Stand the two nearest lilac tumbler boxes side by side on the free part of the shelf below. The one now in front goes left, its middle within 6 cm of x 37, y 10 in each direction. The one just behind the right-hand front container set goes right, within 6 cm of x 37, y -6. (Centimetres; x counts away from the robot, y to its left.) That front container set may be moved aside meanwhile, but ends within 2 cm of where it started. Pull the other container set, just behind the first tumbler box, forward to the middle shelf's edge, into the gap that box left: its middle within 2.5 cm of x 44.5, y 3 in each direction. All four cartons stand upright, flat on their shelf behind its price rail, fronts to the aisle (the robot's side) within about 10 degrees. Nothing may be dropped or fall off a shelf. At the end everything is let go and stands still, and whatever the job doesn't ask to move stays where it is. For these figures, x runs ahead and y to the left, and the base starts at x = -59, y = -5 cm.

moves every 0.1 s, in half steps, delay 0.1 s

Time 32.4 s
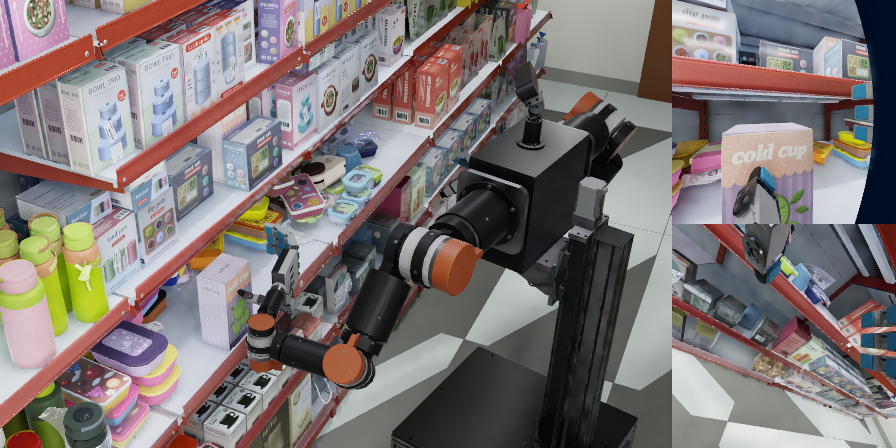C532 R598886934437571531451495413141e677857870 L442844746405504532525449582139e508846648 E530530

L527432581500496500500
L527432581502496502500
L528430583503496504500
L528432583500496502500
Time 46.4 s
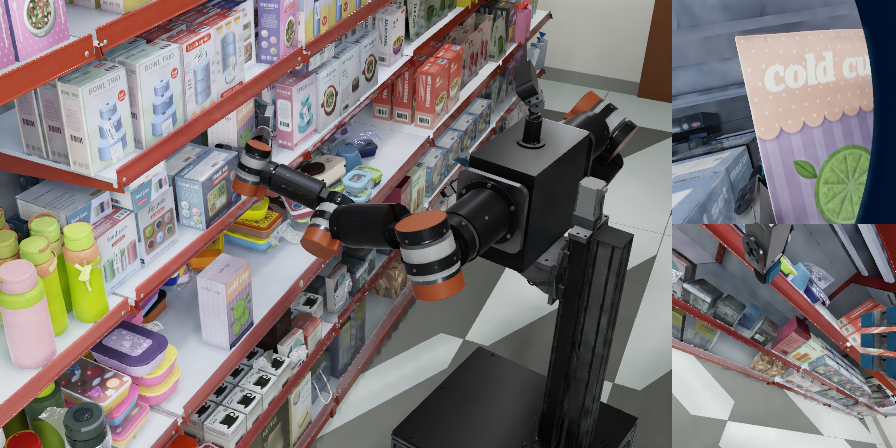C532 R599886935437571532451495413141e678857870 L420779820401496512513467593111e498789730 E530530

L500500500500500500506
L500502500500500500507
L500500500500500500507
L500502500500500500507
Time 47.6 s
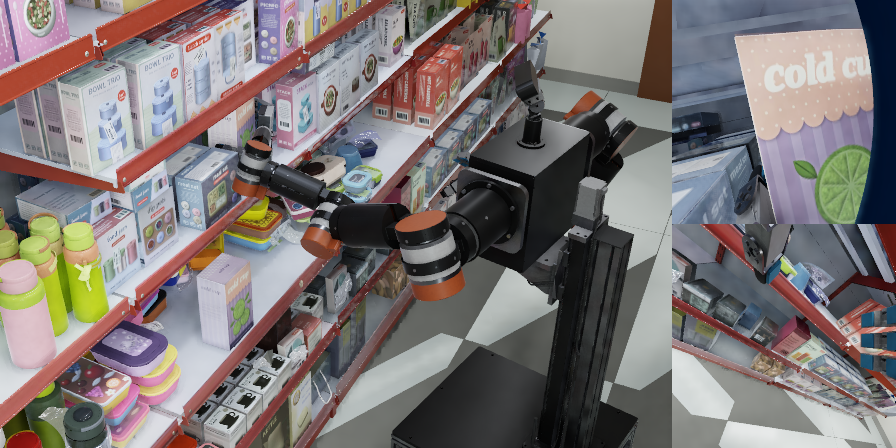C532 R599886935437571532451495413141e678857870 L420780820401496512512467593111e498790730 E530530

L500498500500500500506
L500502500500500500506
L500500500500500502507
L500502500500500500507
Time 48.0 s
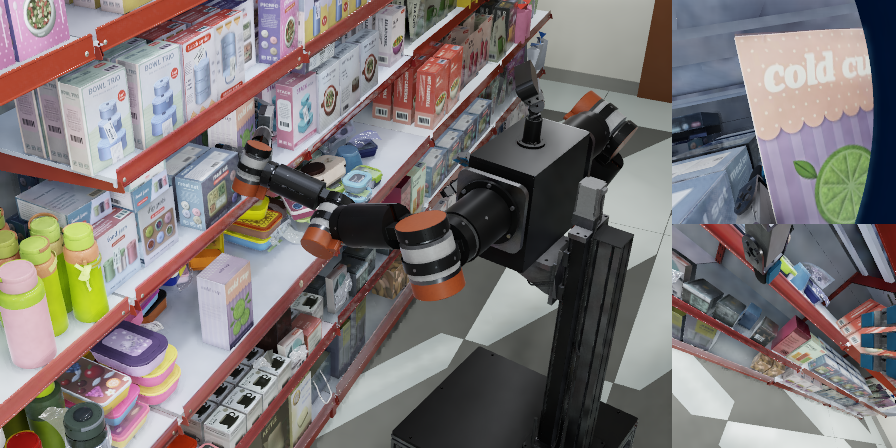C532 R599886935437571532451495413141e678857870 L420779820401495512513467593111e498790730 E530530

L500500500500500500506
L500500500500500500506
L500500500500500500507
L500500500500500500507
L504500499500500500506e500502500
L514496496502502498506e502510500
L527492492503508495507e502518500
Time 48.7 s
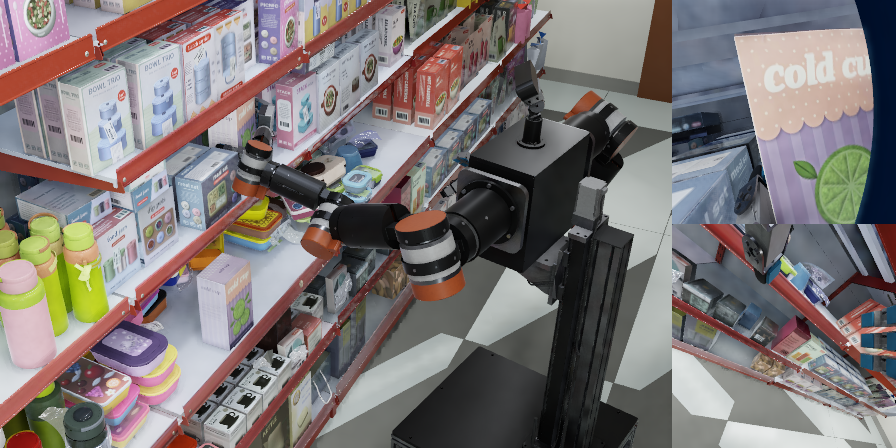C532 R599886935437571532451495413141e678857870 L421779819401496512513466593111e498791730 E530530

L543490488504512497507e502526500
L559490486502514498506e506538499
L577492485502518498506e506542497
L593496483500520500506e508546497
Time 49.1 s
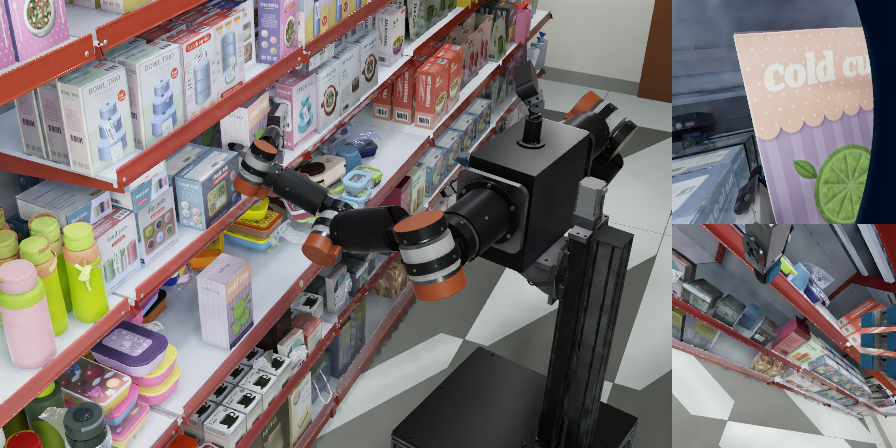C532 R599886935437571532451495413141e678857870 L433776817402498522521464591111e499797730 E530530

L606504479496522503506e509548495
L616514476492524503506e511546494
L617520471491526505506e511542494
L613526470491524505506e511540492
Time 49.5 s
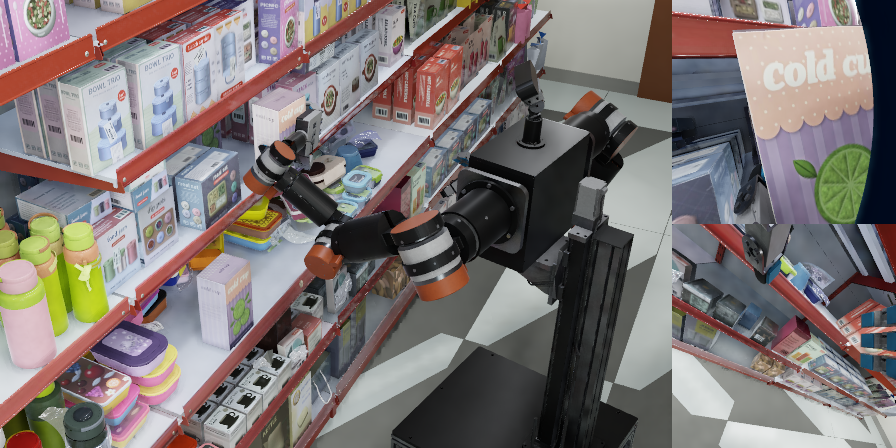C532 R599886935437571532451495413141e678857870 L457777811408498539538468587111e502807729 E530530

L600530468489520508506e511536492
L585530470489518508506e511530494
L563526477491512505506e507522495
L535518487495506505506e506514497
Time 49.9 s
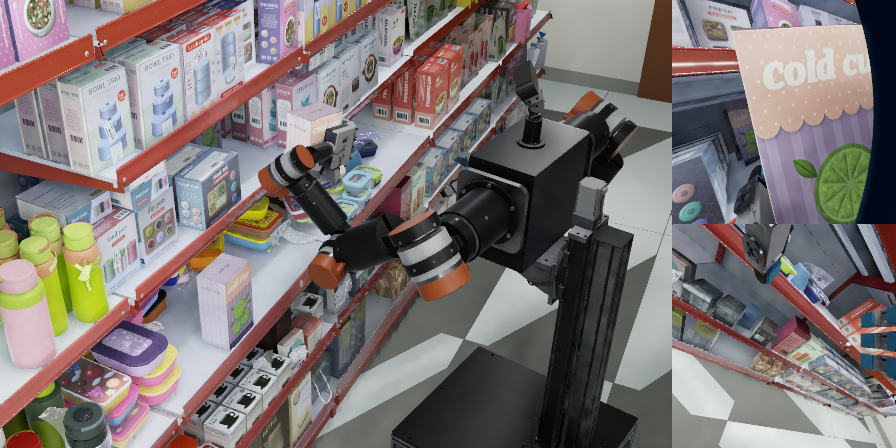C532 R599886935437571532451495413141e678857870 L478784805415498553552477582111e504814727 E530530

L512508496498502502506e502506500
L502502500500500500506
L500500500500500500507
L500500500500500500507
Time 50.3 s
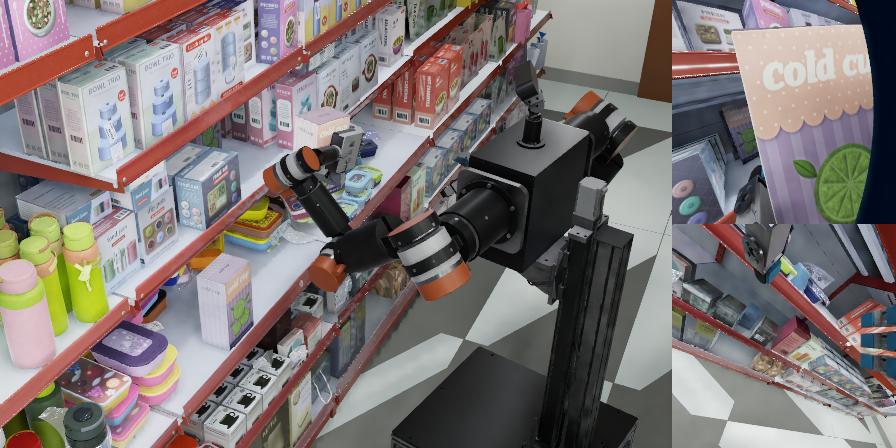C532 R599886935437571532451495413141e678857870 L481785804416497554554479582111e505816727 E530530

L500500500500500500506
L500500500500500500506
L494510501502500498506e499508496
L476534503505498495505e504530485
L454568502509494493505e510558472
L437602495511490490506e518580459
L425630482509484491506e529592445
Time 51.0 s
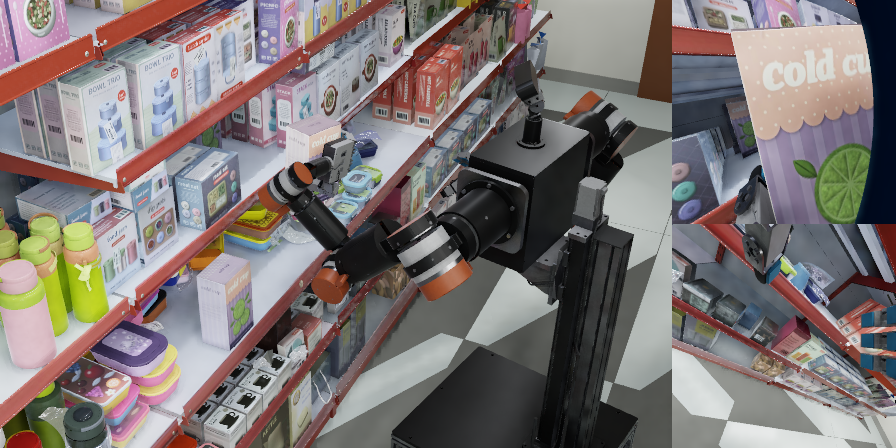C532 R599886935437571532451495413141e678857870 L474795804415497552550472582111e506825722 E530530

L420652465507480493506e537596436
L422670446505476493506e548596427
L427678429501474494506e554588422
L442668419496474499506e554572424
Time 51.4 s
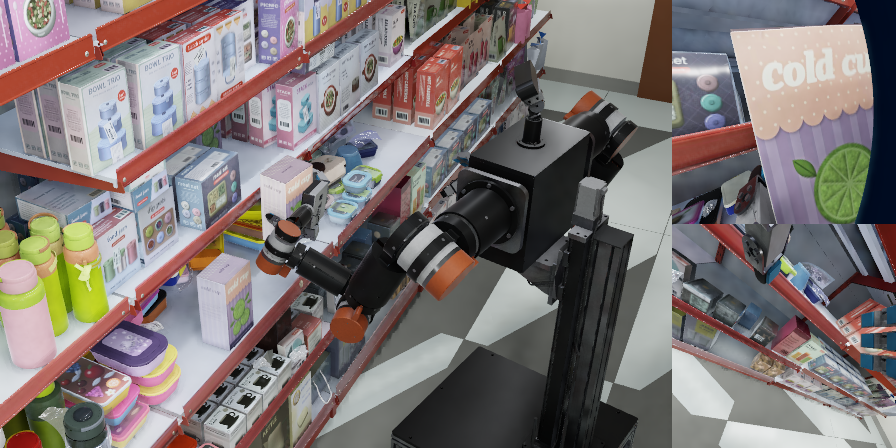C532 R599886935437571532451495413141e678857870 L456827795407497537536465587110e515844708 E530530

L456644419494478501506e549556430
L472610431494484501506e537538446
L486568458494490499506e524522468
L496526484498496500506e510508488
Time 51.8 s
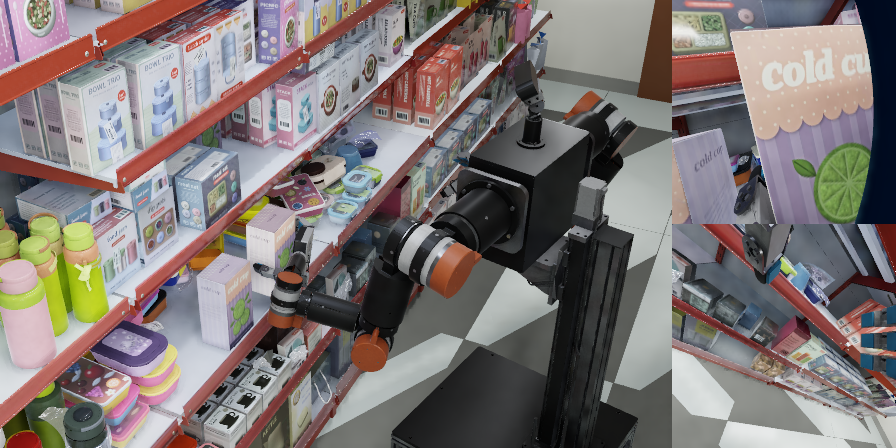C532 R598886935437571532451495413141e678857870 L447854780403497523522468592110e524855695 E530530

L499504496500498500505
L502502500500500500505
L500500500500500500506
L500500500500500500506
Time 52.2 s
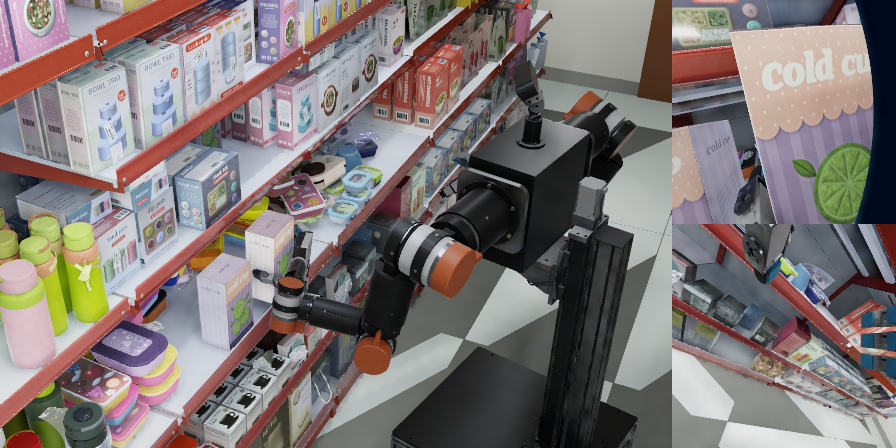C532 R598886935437571532451495413141e677857870 L447856778402497521521469593110e525856694 E530530

L500500502500500500505
L500502500500500500505
L500500500500500500506
L500500500500500498506
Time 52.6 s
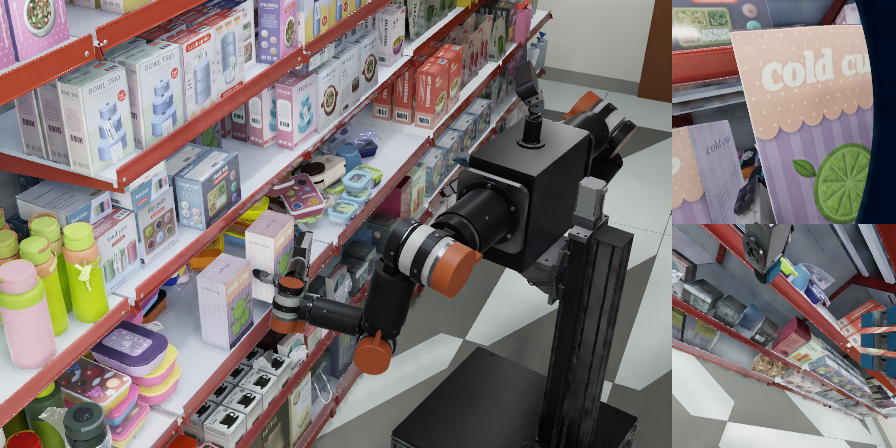C532 R598886935437571532451495413141e677857870 L447856778402497521521469593110e525856694 E530530

L500500500500500500506
L500500500500500500506
L500500500500500500506
L500502500500500500506
L491508505498502498506
L481512509498504498506
L479510511498504498506
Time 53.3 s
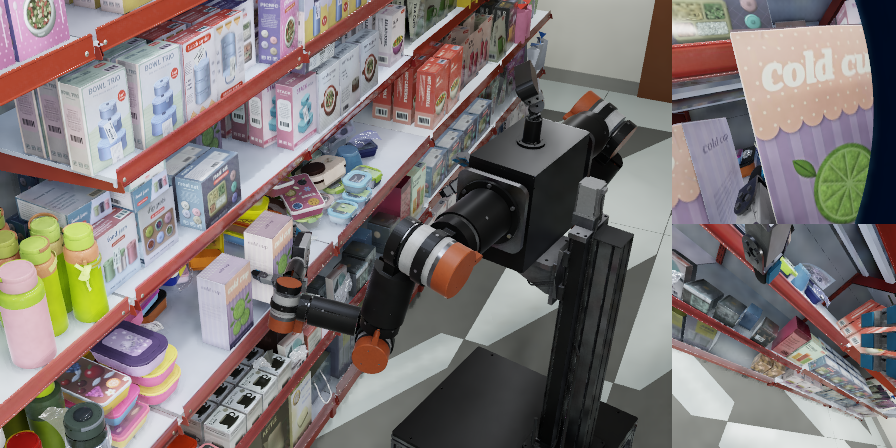C532 R598886935437571532451495413141e677857870 L446857779402498522522469593110e523855694 E530530

L481512511497504496506
L479514511500504498506
L479514511498504498505
L485518508497502496505
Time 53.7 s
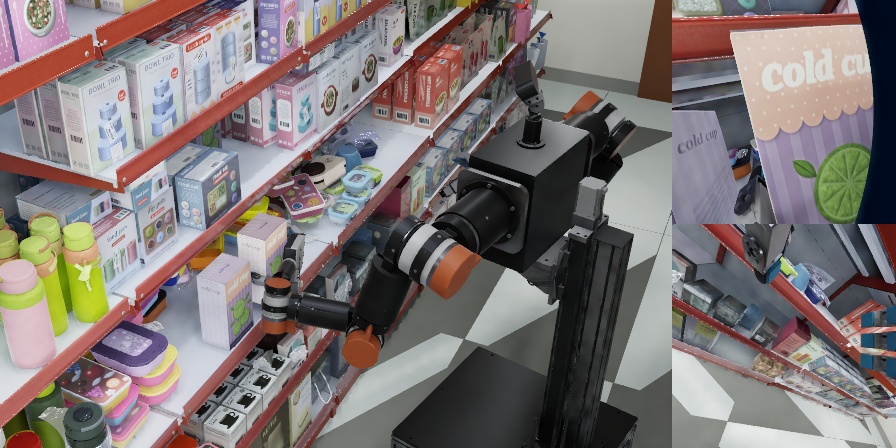C532 R598886935437571532451495413141e677857870 L441860781403500525524470592110e518852696 E530530

L489522506500502498506
L494526503500502500506
L498528500500500500506
L500524500500500498506
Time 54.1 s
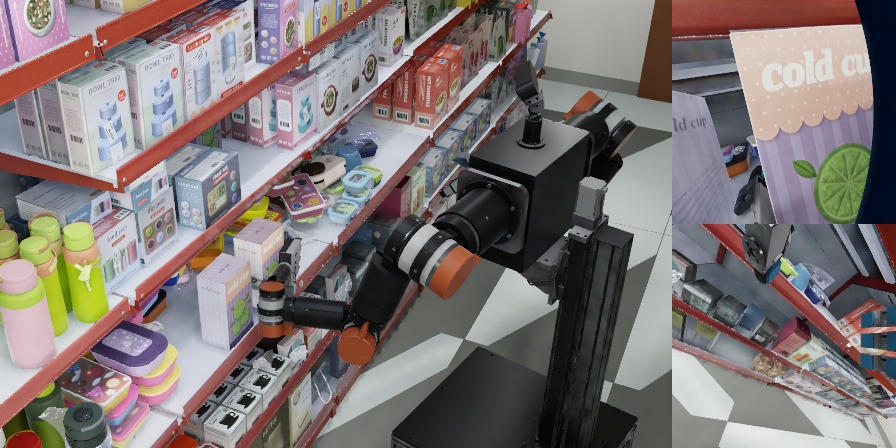C532 R598886935437571532451495413141e677857870 L439865782404501526525471592110e516851696 E530530

L502512500500500498540
L500502500500500500540
L500502500500500500515
hold
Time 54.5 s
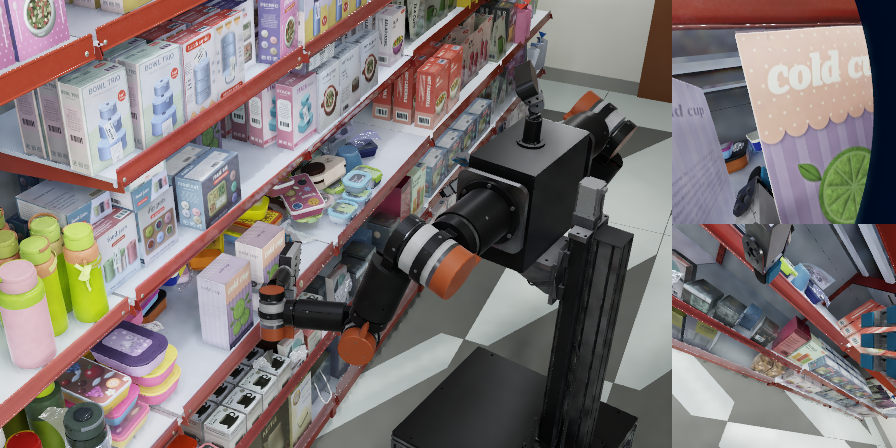C532 R598886935437571532451495413141e677857870 L439867782404502526525471592137e516851696 E530530

hold
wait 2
L511490490
L522480481
L529478478502500500500
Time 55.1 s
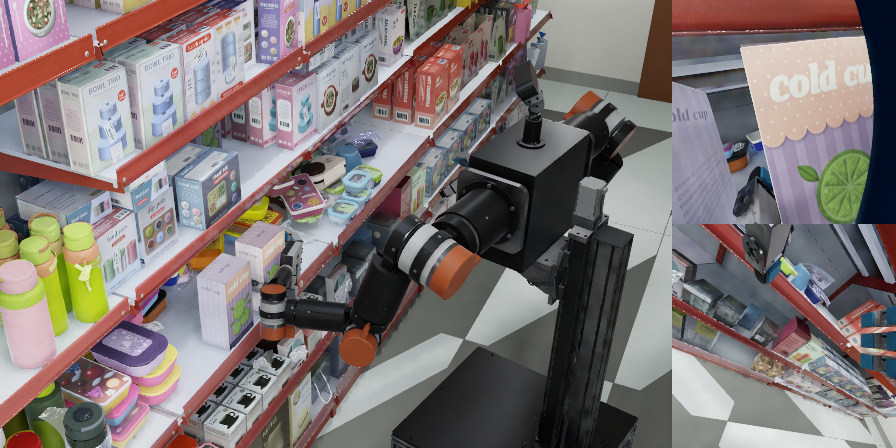C532 R598886935437571532451495413141e677857870 L441866781404502527525471592138e517852695 E530530

L535474477506502499500
L532480485510504497500
L525488494511504494500
L522490497513504494500
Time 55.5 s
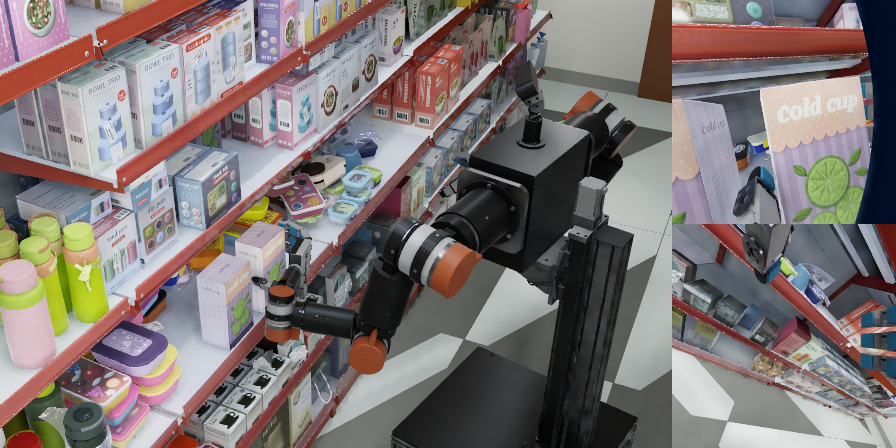C532 R598886935437571532451495413141e677857870 L448861777404502529526465590138e522855692 E530530

L522488499514504496500
L524490499511506494500
L522488495511506494500
L517484492511502494500
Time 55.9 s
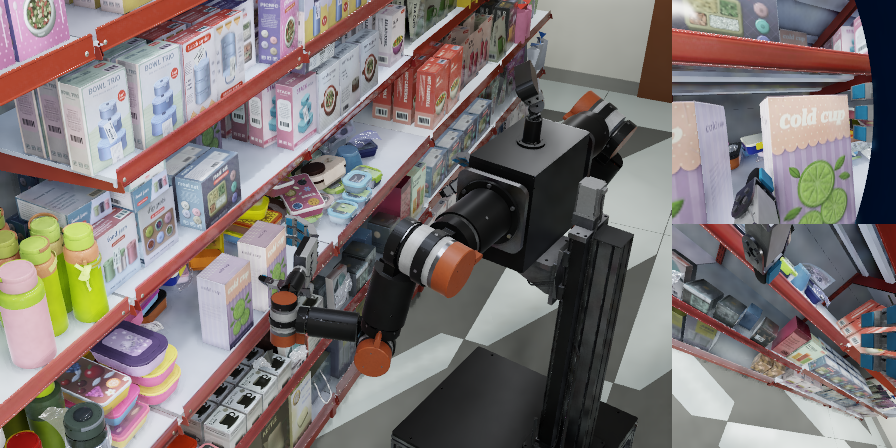C532 R598886935437571532451495413141e677857870 L453858777406503533528455585140e525857692 E530530

L508478483507500495500
L499474476506500497500
L477456453502498498500
L462440430497494496500
